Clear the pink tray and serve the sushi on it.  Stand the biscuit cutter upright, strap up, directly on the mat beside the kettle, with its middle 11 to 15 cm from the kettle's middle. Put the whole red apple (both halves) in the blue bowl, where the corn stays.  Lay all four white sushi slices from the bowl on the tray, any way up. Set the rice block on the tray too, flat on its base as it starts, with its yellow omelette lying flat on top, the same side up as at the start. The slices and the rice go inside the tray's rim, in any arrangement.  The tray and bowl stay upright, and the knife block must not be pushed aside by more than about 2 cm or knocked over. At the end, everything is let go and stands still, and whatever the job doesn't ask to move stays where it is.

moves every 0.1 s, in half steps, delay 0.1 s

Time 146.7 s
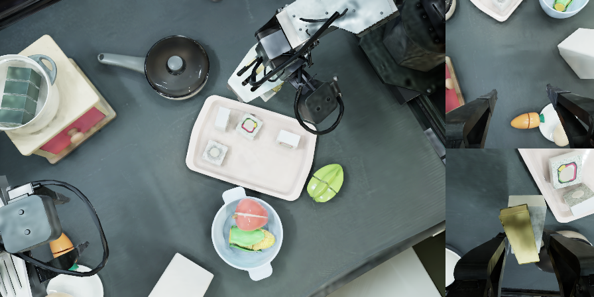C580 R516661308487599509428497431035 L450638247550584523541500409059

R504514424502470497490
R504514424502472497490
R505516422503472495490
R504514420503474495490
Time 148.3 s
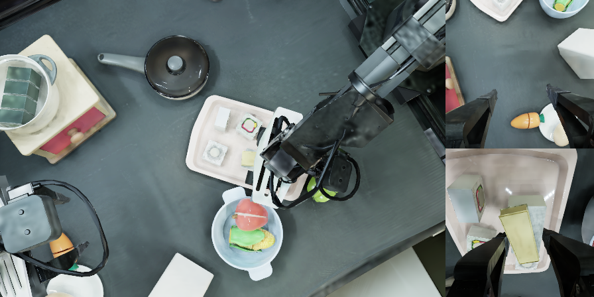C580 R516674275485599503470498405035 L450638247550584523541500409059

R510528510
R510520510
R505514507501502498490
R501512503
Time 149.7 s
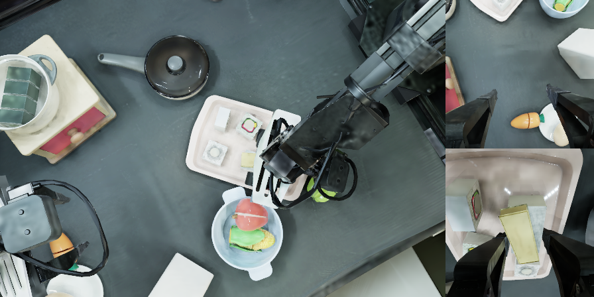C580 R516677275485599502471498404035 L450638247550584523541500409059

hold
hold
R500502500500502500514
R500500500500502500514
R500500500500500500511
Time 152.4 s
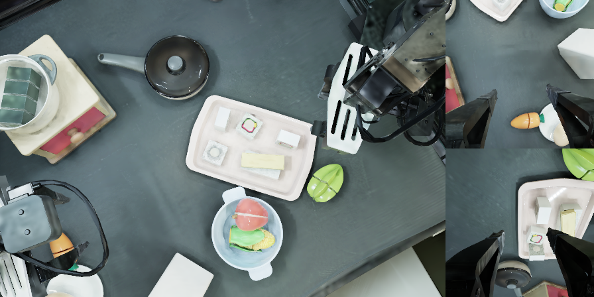C580 R539655293484599503470498405048 L450638247550584523541500409059

R514496508
R515498506
R511498504
R506498501
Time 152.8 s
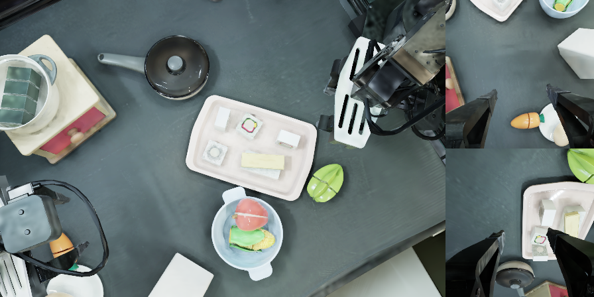C580 R542654294484599503470498404048 L450638247550584523541500409059

hold
hold
hold
hold
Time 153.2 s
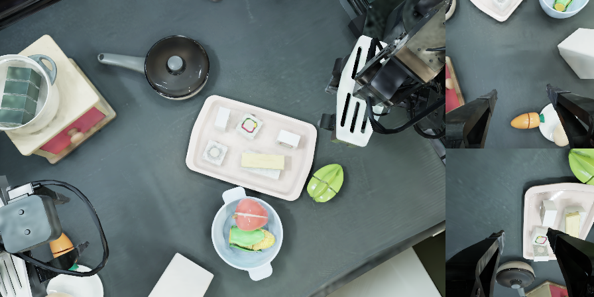C580 R542654295484599503470498405048 L450638247550584523541500409059

hold
hold
hold
hold
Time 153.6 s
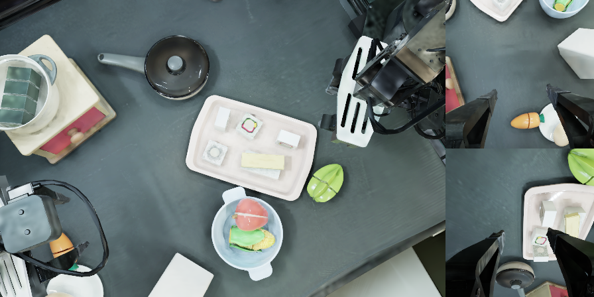C580 R542654294485599502470498405048 L450638247550584523541500409059

hold
hold
hold
hold
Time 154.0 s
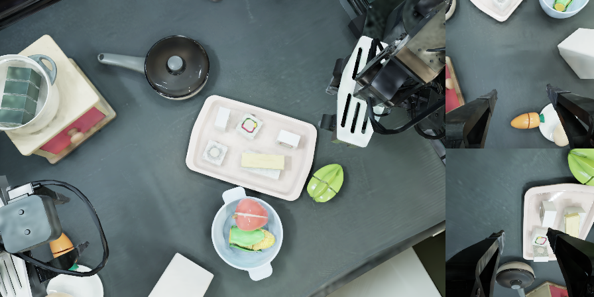C580 R542654294485599502470498405048 L450638247550584523541500409059

hold
hold
hold
hold
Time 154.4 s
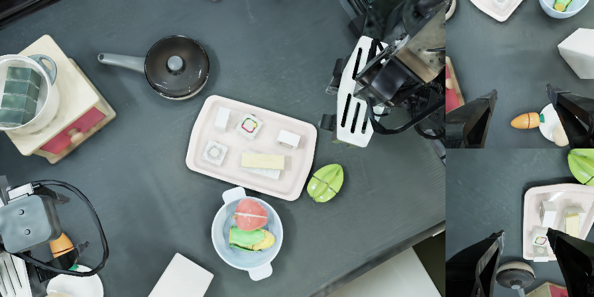C580 R542654294485599502470498405048 L450638247550584523541500409059

done
